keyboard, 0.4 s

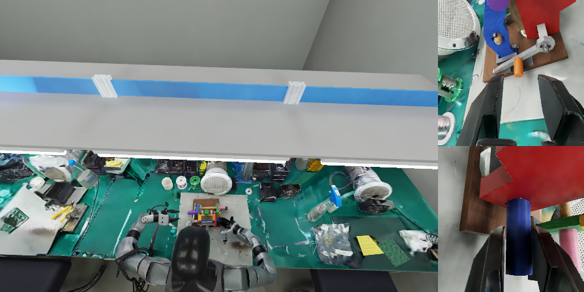R 34 1049 326, -74 39 55, -3 -83 56, 19. L -207 995 334, 87 44 24, -2 51 -86, 30. Camera 1090, 2 76 64, 100 -2 0

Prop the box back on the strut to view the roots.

R> w7 i4 x3
